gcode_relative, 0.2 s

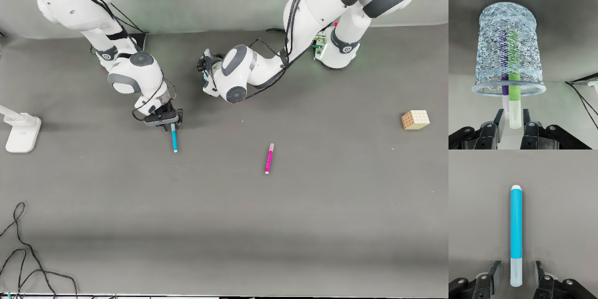R 361 -234 21, 20 3 -98, 17 -99 0, 44. L 82 -71 135, -84 -33 -43, 36 -93 0, 25. Camera 799 32 942, -34 -4 -94, 0 100 -4

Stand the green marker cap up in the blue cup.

T2 G91 G1 X0.3 Y0.2 Z-0.4 A0.0 B0.1 C0.2 S31.9
